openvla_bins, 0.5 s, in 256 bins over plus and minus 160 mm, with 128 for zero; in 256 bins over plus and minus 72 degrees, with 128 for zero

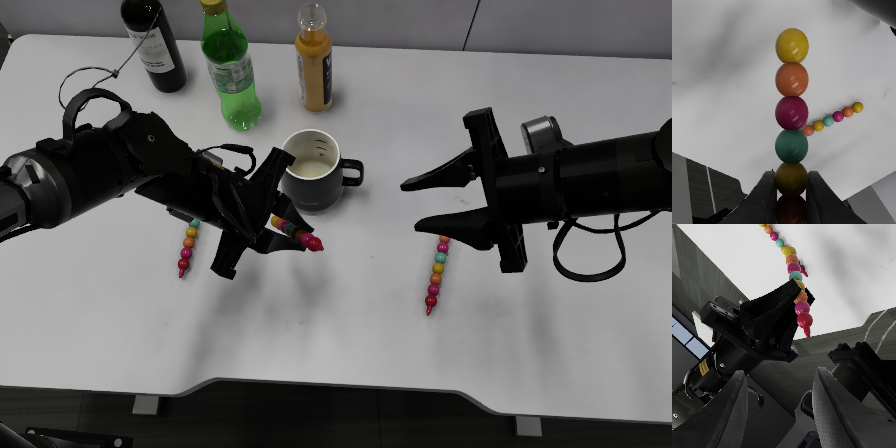R 83 -20 495, -81 9 58, 31 91 28, 34. L -45 11 606, 61 33 72, 47 -88 1, 15. Camera 703, 0 -43 -90

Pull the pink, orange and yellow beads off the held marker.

77 103 178 90 117 148 88 129 81 87 113 146 88 0
